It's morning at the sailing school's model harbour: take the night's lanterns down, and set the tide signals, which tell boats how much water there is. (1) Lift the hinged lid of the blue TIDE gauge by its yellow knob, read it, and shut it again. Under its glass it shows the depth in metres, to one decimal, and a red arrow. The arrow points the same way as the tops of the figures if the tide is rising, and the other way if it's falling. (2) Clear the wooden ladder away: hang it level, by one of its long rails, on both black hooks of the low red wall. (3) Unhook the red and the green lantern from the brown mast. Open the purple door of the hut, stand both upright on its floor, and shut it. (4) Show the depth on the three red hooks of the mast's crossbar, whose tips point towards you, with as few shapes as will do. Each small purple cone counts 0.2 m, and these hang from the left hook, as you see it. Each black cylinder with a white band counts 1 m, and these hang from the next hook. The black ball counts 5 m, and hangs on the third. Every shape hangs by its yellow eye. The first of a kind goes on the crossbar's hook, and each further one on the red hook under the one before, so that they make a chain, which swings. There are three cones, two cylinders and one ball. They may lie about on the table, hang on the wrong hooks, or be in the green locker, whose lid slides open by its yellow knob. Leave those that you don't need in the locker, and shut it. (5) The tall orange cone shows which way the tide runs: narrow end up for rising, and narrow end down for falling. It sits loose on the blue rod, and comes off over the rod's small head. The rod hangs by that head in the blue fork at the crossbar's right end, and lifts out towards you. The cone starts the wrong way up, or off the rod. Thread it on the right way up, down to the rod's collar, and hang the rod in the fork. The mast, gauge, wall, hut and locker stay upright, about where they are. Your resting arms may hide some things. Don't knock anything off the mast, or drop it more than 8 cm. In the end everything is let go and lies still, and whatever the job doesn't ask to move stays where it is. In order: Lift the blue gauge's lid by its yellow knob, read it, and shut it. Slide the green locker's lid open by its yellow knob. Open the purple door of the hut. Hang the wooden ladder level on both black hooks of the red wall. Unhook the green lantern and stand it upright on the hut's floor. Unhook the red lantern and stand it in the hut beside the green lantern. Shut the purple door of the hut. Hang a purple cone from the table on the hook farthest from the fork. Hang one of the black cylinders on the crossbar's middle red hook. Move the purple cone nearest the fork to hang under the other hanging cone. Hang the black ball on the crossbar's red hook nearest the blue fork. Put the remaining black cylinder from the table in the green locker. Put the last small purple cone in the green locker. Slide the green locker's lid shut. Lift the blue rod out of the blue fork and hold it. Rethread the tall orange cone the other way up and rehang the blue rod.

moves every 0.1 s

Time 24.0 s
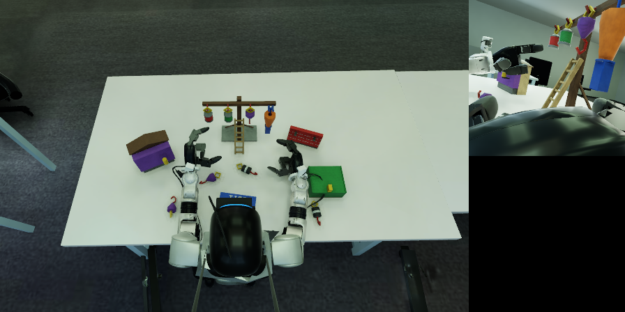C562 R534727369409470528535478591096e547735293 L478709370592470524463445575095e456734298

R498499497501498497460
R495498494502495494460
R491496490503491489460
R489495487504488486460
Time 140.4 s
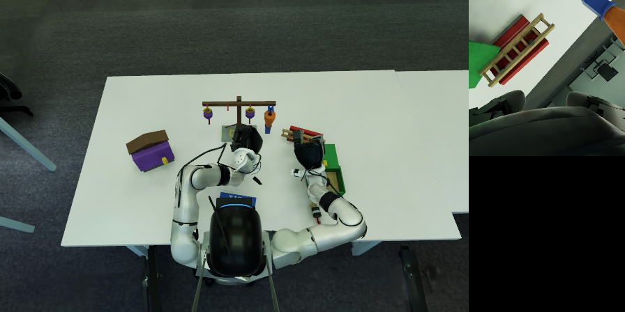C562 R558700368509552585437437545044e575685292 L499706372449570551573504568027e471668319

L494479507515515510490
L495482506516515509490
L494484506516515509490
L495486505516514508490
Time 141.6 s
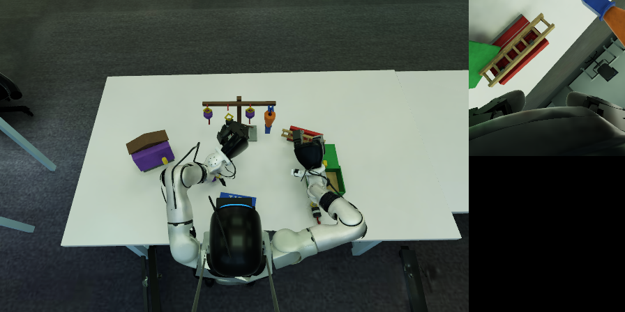C562 R558700368509552585437437545044e575685292 L493694379473515595596501528027e461670320

L497496507512506505490e486516505
L497496507513506506490
L500496506512505506490
L498496506511504504490
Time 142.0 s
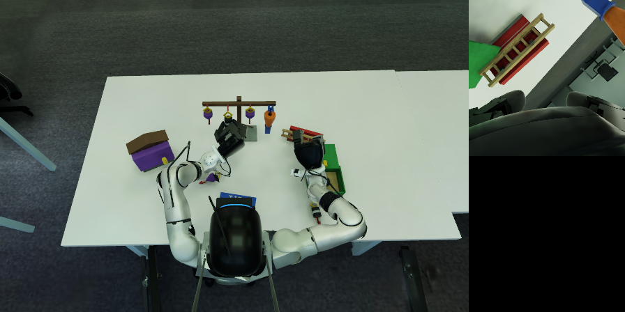C562 R558700368509552585437437545044e575685292 L491693381478500598598503522027e457675321

L499497506510504504490
L499499504506503503490e492511502
L500498502503501501490e493507501
hold
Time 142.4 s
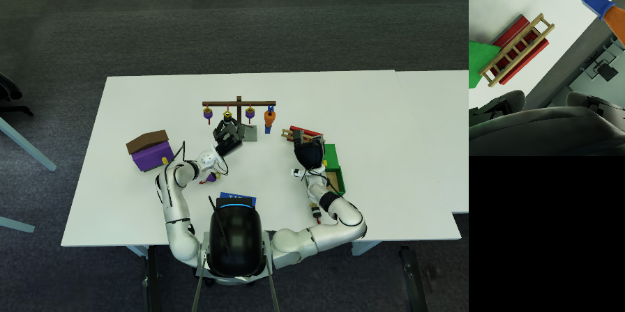C562 R558700368509552585437437545044e575685292 L491693382482493598598505518027e455678322

L502499501
hold
hold
hold
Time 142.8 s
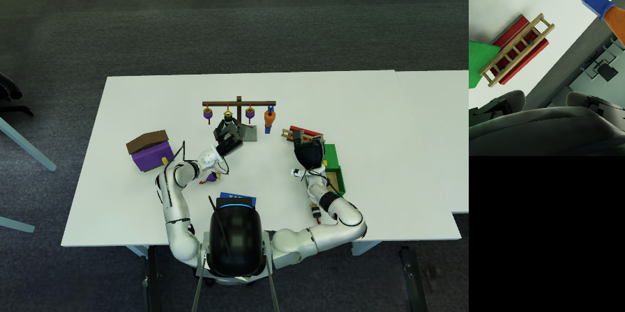C562 R558700368509552585437437545044e575685292 L491692382482493598598505519027e455678322

hold
hold
L500502501
L499503502
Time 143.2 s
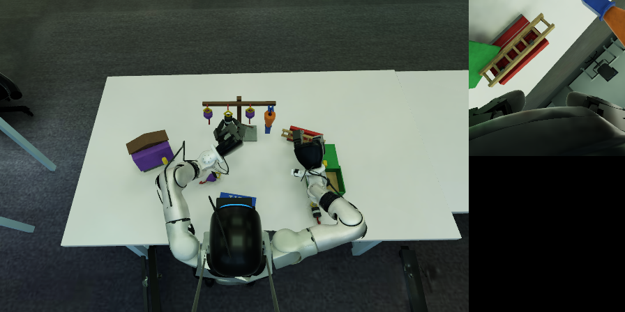C562 R558700368509552585437437545044e575685292 L491693382482493598598505518027e455679322

L499502505
L499500507
L499499507e494508501
L499499507e494509501
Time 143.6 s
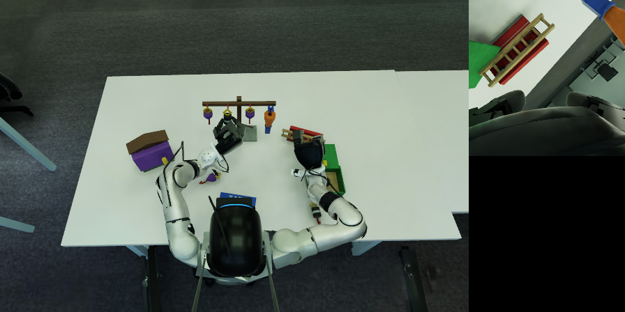C562 R558700368509552585437437545044e575685292 L490694385481494598598504519027e454681322

L502498507
L503496506
L502497503
L500498501
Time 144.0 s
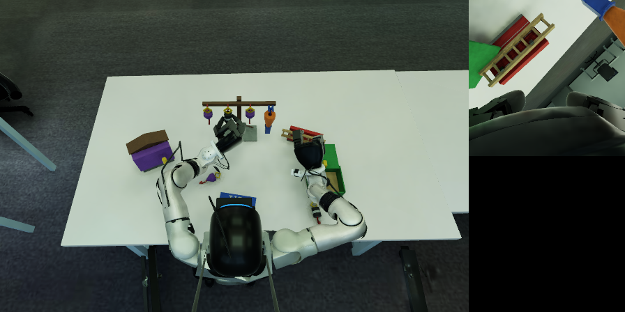C562 R558700368509552585437437545044e575685292 L491693386482493598598505519027e454683323

hold
hold
L499500503
L499502506
L499502505
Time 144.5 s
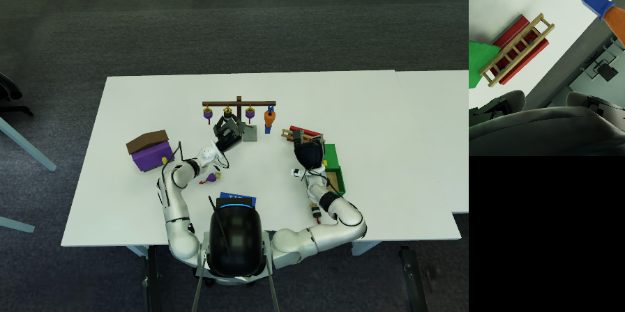C562 R558700368509552585437437545044e575685292 L491694387482493598598505519027e454684323

L500502505
L501503505
L500503504
L500501502
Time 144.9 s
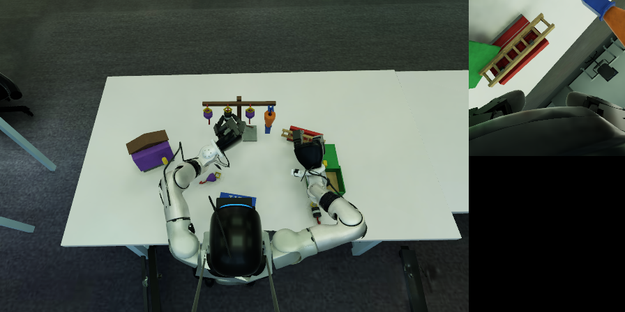C562 R558700368509552585437437545044e575685292 L491695389482493598598505519027e455685323

hold
hold
L500500500500500500527
L500500500500500500527
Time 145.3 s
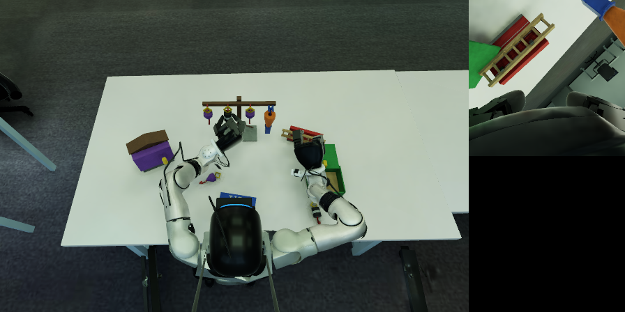C562 R558700368509552585437437545044e575685292 L491695389482493598598505519032e455685323

L500500500500500500519
L500500500500500500513
L500500500500500500510
L500500500500500500508
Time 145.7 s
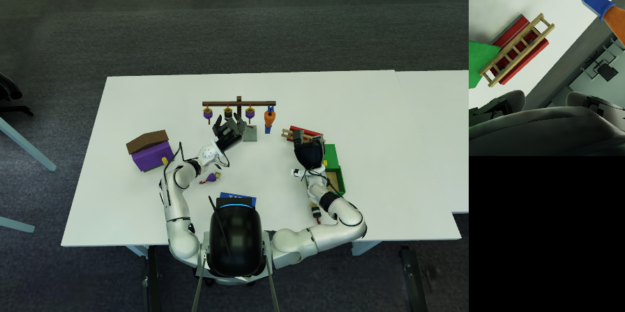C562 R558700368509552585437437545044e575685292 L491695389482493598598505519042e455685323

L500500500500500500507
L500500500500500500506
L500500500500500500505
L500500500500500500505
L500500497500500500505
L501500495500500500505
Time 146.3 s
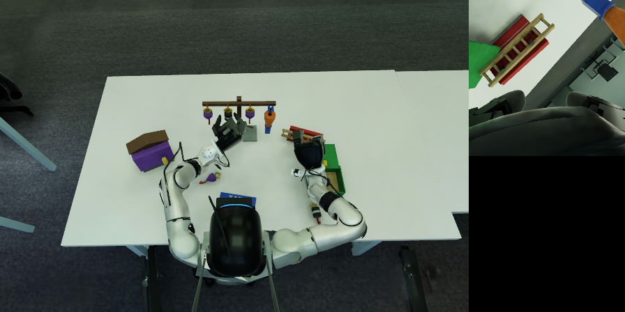C562 R558700368509552585437437545044e575685292 L490695389481493598598504519044e455685323

L503501489501500501505
L504500484501501501505
L504501479501501501505
L504503475
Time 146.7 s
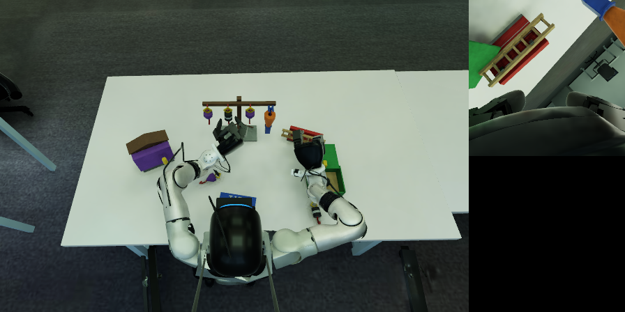C562 R558700368509552585437437545044e575685292 L492695384481492598598504520044e454683323

L515503478500506500500
L525502482500510499500e499503500
L529500491501511498500e502511502
L529499496501510498500
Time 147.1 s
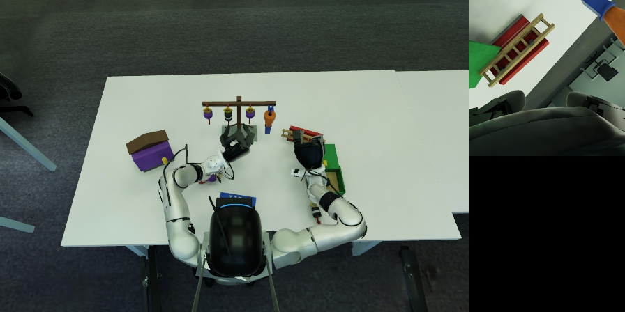C562 R558700368509552585437437545044e575685292 L499696379491493599599503510044e455683323

L524496500502508498500
L519498500502507498500
L510499501501504499500
L507498503
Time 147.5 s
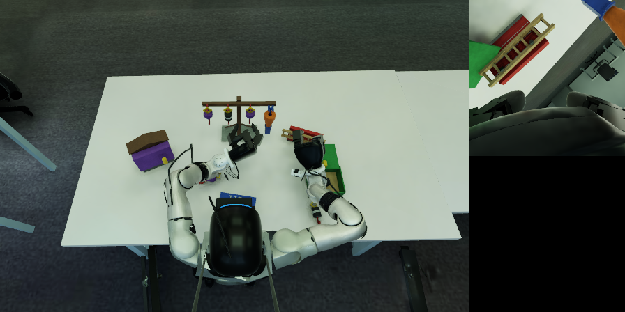C562 R558700368509552585437437545044e575685292 L506696379498491600600501502044e458686324

L507498504499501499500
L508498505499501499500
L507498505499502499500
L507498505
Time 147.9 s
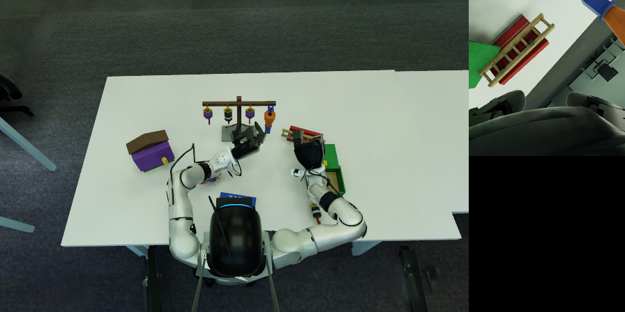C562 R558700368509552585437437545044e575685292 L508695380500491600600501500044e460687324

L507499505
L504499503
L501499502
hold
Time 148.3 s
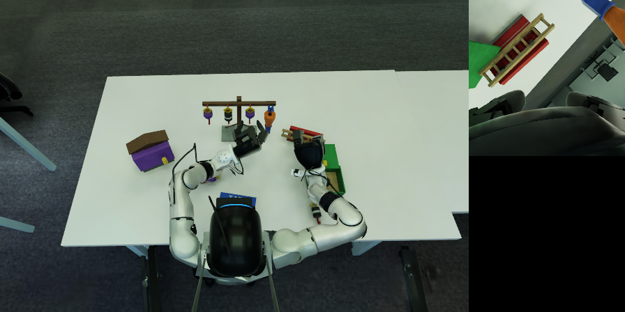C562 R558700368509552585437437545044e575685292 L510695381501491600600501500044e461688324

hold
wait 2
L500499508500501499506
L500499515500502499506
L499498517500500499506
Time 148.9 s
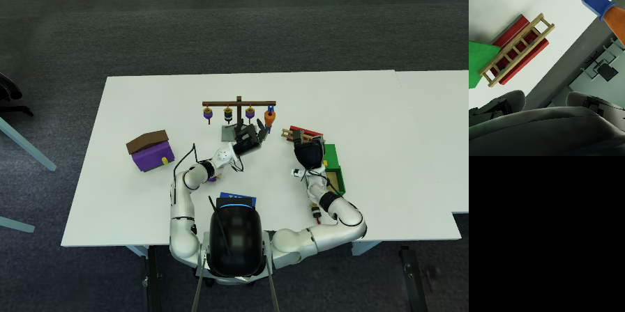C562 R558700368509552585437437545044e575685292 L510695384502492600600500498045e462690324

L499496515500500500506
L499497513500500500505
L499498512500500500505
L499498508500499500505
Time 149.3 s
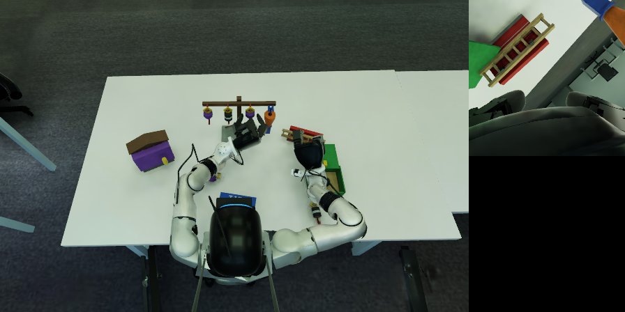C562 R558700368509552585437437545044e575685292 L510694388502492600600500498046e465693324

L499498507500499500505
L500499507500500500505
L499499506500500500471
L498499504500499500471
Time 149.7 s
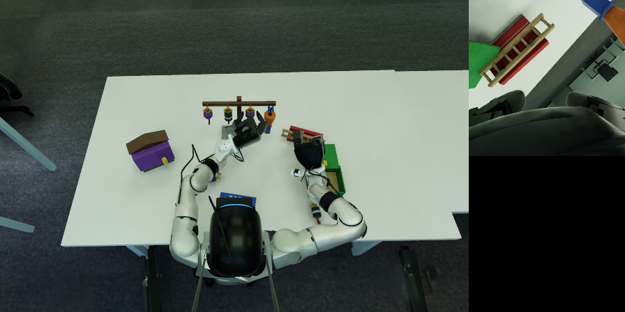C562 R558700368509552585437437545044e575685292 L510694390502492600600499498036e467694324

L499500501500500501479
L500501500500500501491
L500501500500500501492
L500501500500500500492
L500498499
L500495499
L501496499
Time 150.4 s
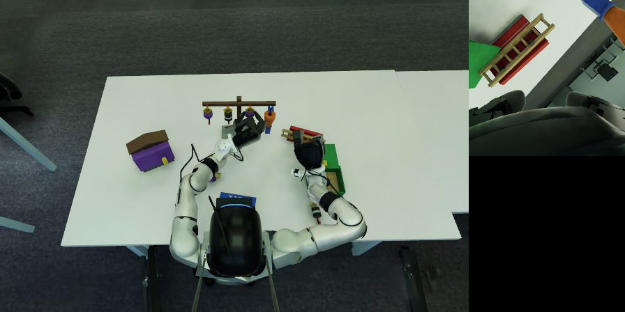C562 R558700368509552585437437545044e575685292 L510693390502492600600499498030e467694324

L501497499
L501498499
L501498499
L501498499
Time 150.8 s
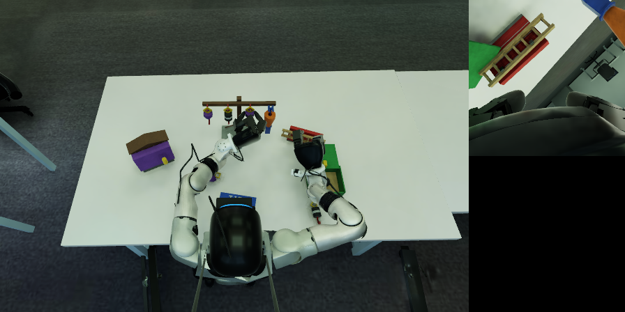C562 R558700368509552585437437545044e575685292 L510693390502493600600499498030e466693324

L501498499
hold
hold
hold
L500497498
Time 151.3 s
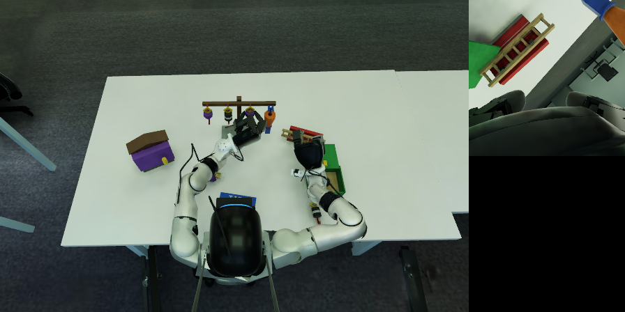C562 R558700368509552585437437545044e575685292 L510692390502492600600499498030e466693324

L500495496
L501495493
L501495492
L501497487
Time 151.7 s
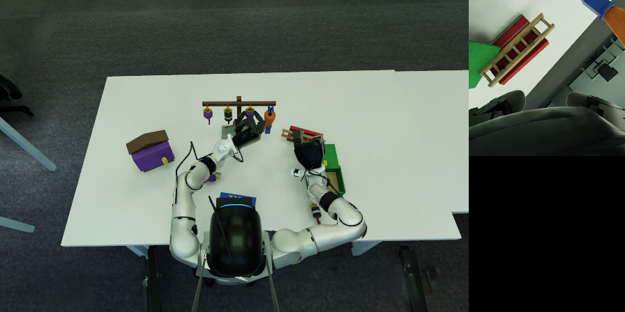C562 R558700368509552585437437545044e575685292 L509690388501492600600499499030e463690324

L501499483
L495505480500504498490
L488510480500507494490
L477516483497507493490
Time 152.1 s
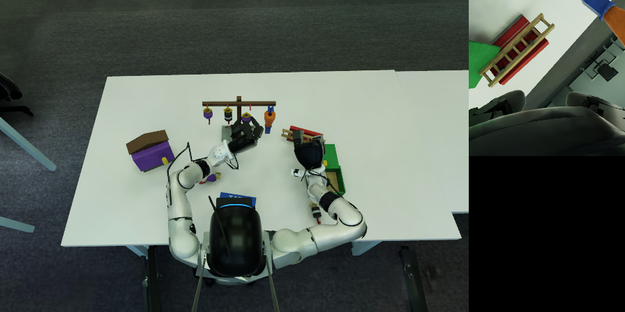C562 R558700368509552585437437545044e575685292 L507691383503492600600497497030e459688324

L473520484494508493490
L474518485493507494490
L473517491494504495490
L471516495495501496490
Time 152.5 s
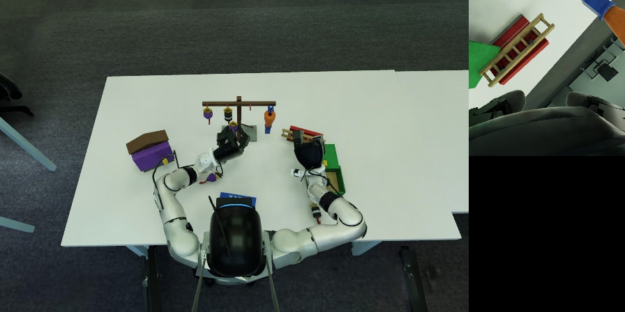C562 R558700368509552585437437545044e575685292 L494699379509499600599491491030e448691321

L468518499495499497490
L478512500497499498490
L481511503497499499490
L480511506497498501490
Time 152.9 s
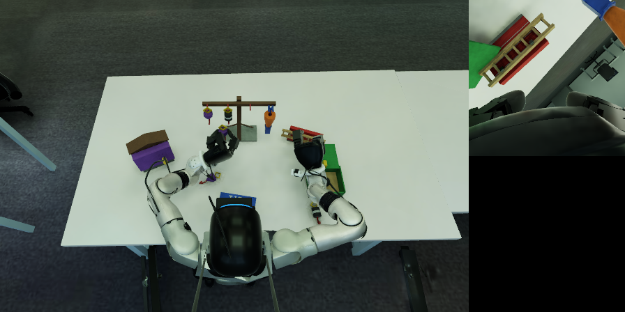C562 R558700368509552585437437545044e575685292 L485704379507502600599490494030e443693319

L476512508497497502490
L481511507497498502490
L486508505497498501490
L489507505497498501490
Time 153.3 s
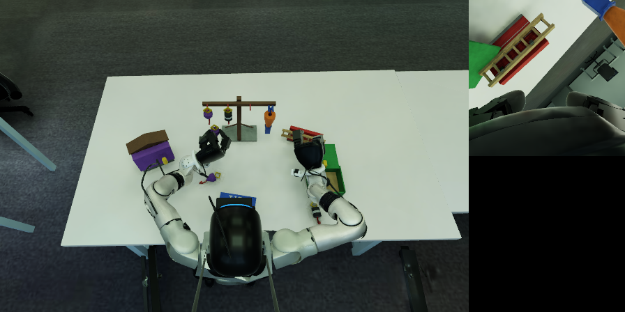C562 R558700368509552585437437545044e575685292 L479707381503505600600493497030e440694318

L490506505497499501490
L491507505
L492505505498499501490
L493505505498499501490
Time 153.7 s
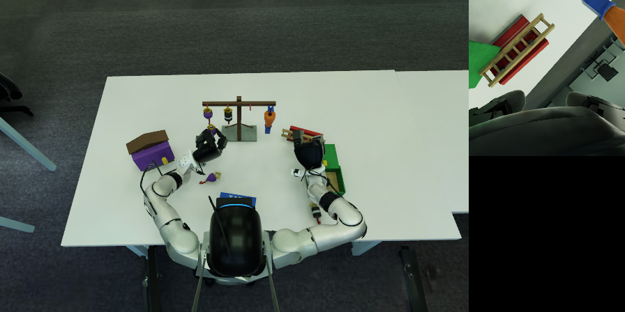C562 R558700368509552585437437545044e575685292 L476709383502507600600496498030e440695317

L494505504497499501490
L492505504497499501490
L495504502
L497503502
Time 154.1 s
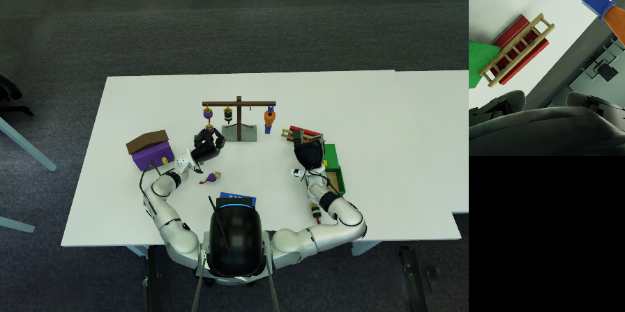C562 R558700368509552585437437545044e575685292 L474710384502509600600498498030e439695317

L499502501
L499502501
hold
hold
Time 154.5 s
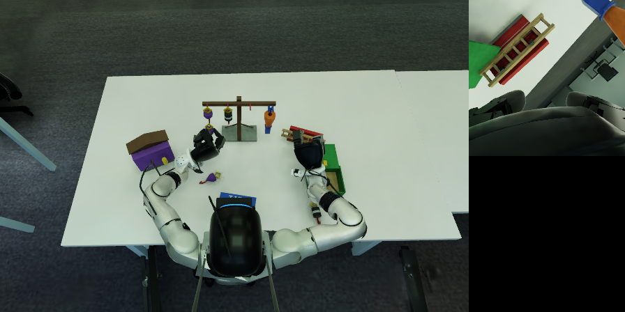C562 R558700368509552585437437545044e575685292 L473710384501510600600497499030e439695317

hold
hold
hold
L499500499
L499499498
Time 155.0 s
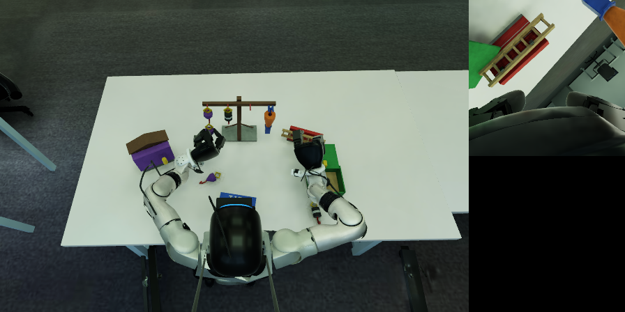C562 R558700368509552585437437545044e575685292 L473710384501510599600497499030e439695317

L499500501
L500500505
L500500506
L499499507
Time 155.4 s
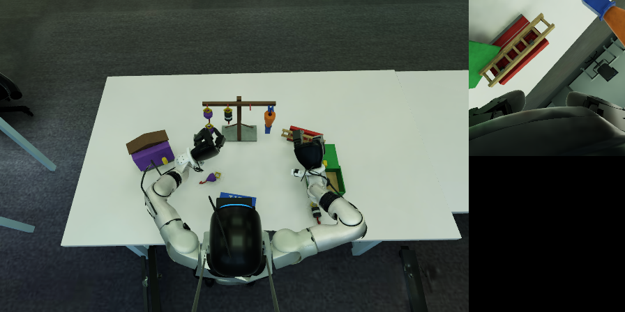C562 R558700368509552585437437545044e575685292 L473710385502510599600497499030e440696318

L499499507
L499500507
L498500504
L498500502
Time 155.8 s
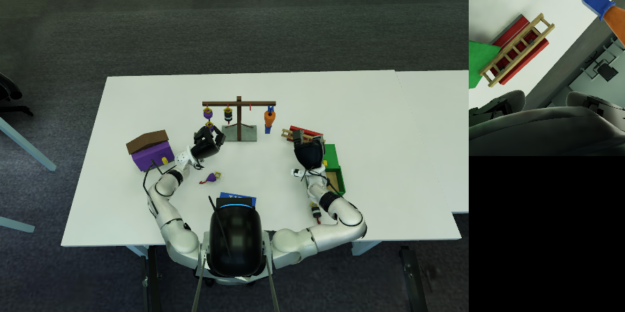C562 R558700368509552585437437545044e575685292 L473710387502510599600497499030e441697318

hold
hold
hold
hold
L500501502
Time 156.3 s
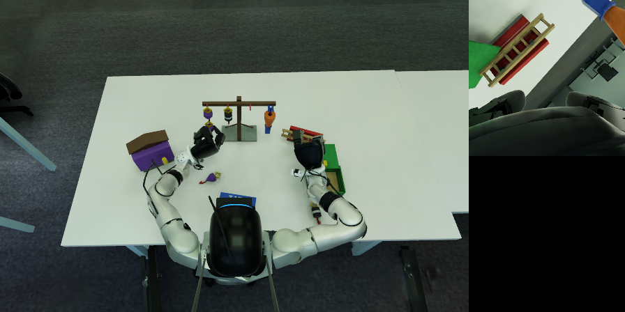C562 R558700368509552585437437545044e575685292 L473710387502510599600497499030e442697318

L500502504
L500504506
L500505506
L500503504
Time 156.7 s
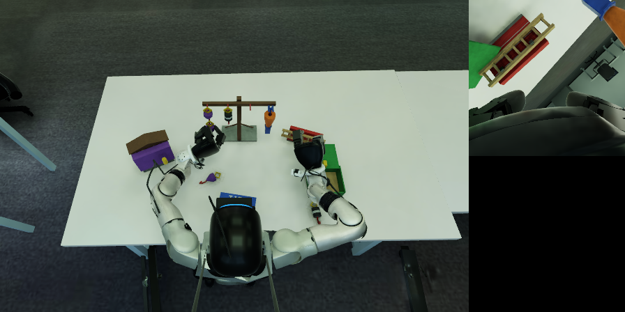C562 R558700368509552585437437545044e575685292 L474712389502510599600497499030e443699319

L498500503
hold
hold
hold
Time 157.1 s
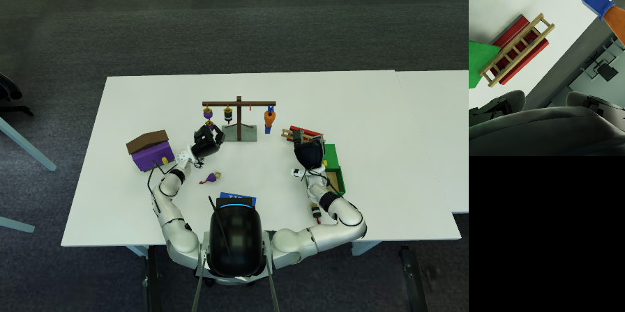C562 R558700368509552585437437545044e575685292 L473712389501510599600497499030e444699319

hold
R503504498497499501506 L500501500500500500527
R505507497493499502506 L500500500500500500527
R509513495487498503500 L500500497500500500520
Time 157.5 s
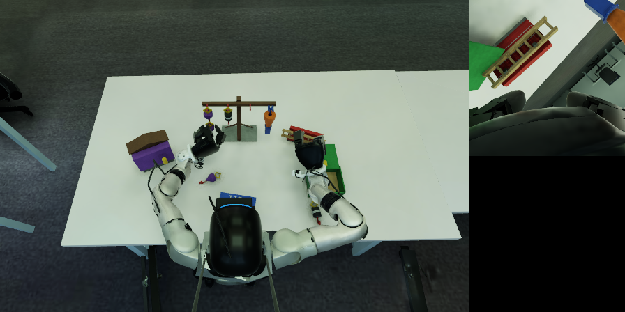C562 R559701368507556582437439547044e575684291 L473712389501510599600497499040e444699319

R511517493483498503500 L500499494500500500514
R513520491480497502500 L501499488500501500510
R514522489479497502500 L502498484501501501507
R515523487478497501500 L503497479501501501506
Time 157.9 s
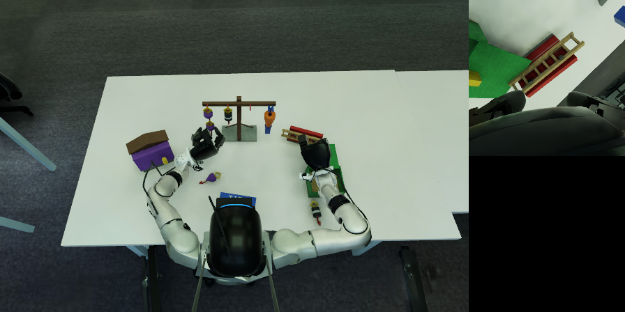C562 R563706365505571570436448557044e576683287 L472712386501511599600496500046e441697318

R516523486478497500500 L504497475501501500506
R518523484478497499500 L505499482501502500505
R520523483478498499500 L504499490501502500505
R520524483478498499500 L504499497501501500505
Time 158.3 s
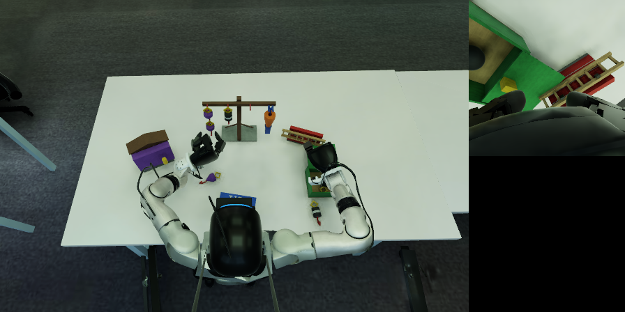C562 R569715360504588547433467567044e576681284 L473711381501510599600496499047e437695316

R520524483477498499500 L503499498500501500505
R520523483478499499500 L502499499501501500505
R518523483478498500500 L502499498500501501505
R511515488486499501500 L501499499501501501505
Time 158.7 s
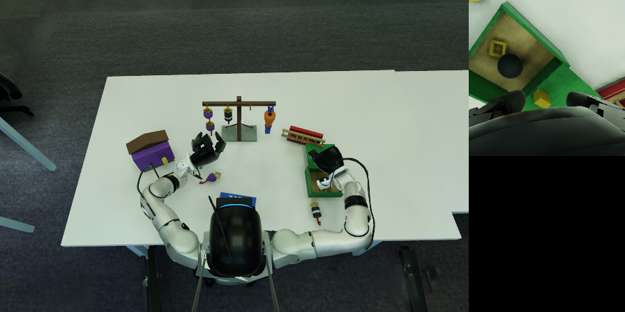C562 R576723354505597523431487571044e576682286 L473711380501510599600496499047e437695316

R510513490486499501500 L501499499500501500505
R509513490486499501500 L500500500500500500505
R509513491486499501500 L499500500500500500505
R507511491488500501500
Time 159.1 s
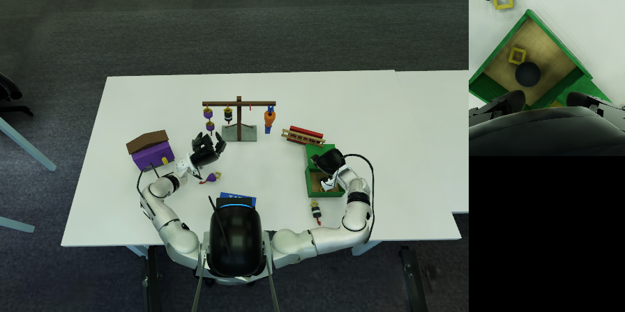C562 R579728351505600507429499570044e576683289 L473711380502510599600497498047e437694316

R506509492490500501500
R504507494492500501500
R504506495493500501500
R503504497495500501500
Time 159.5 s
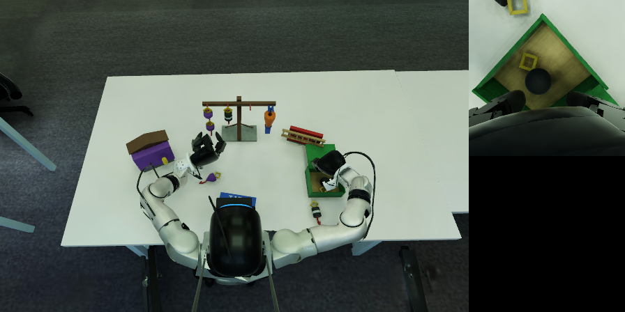C562 R580731349506600497428506569044e575684292 L473711380502510600600497498047e437694316

R503505497494500502500
R502506496493500502500
R502506496493501501500
R502503496496501501500
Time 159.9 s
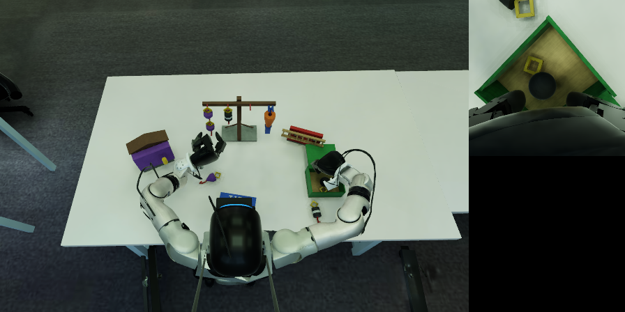C562 R580733348506599490427511568044e574685294 L473711380502510599600497498047e437694316

R501501498
hold
hold
hold
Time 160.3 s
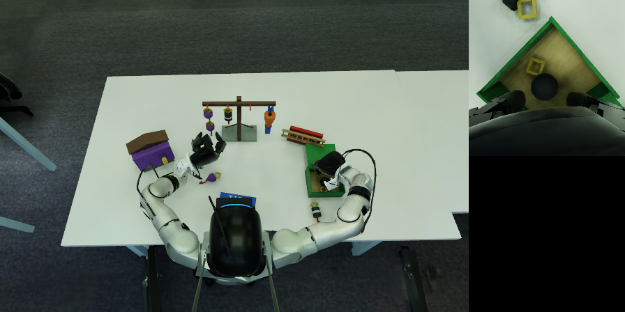C562 R581733348506599488427512568044e574685295 L473711380502510599600497498047e437694316

hold
hold
R502509499500505501506
R504519497500509500506
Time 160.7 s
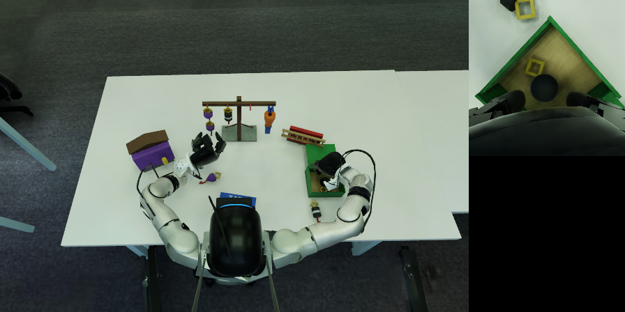C562 R581735348504599488429511570044e574685294 L473711380502510599600497498047e437694316

R503522497500507500506
R503519498501503500505
R503513499501501500505
R502510499500501499505
